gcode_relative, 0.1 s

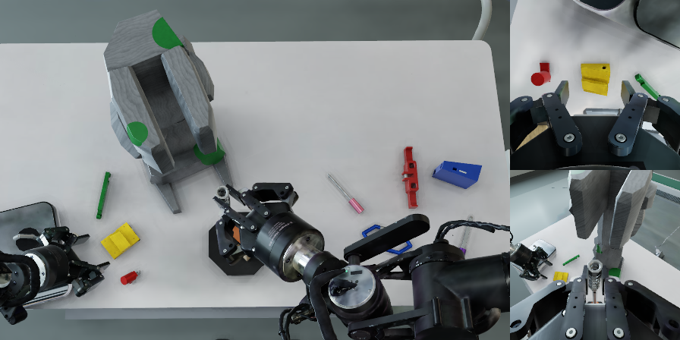R 324 61 398, 56 60 -57, 74 -68 1, 19. L 287 338 60, 32 -38 -87, 76 65 0, 66. Camera 141 18 1183, 28 1 -96, 2 -100 0

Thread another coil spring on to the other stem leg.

T1 G91 G1 X-0.2 Y0.0 Z-1.5 A0.0 B0.0 C0.0 S0.0
T2 G91 G1 X0.0 Y0.0 Z0.0 A0.0 B0.0 C0.0 S66.4
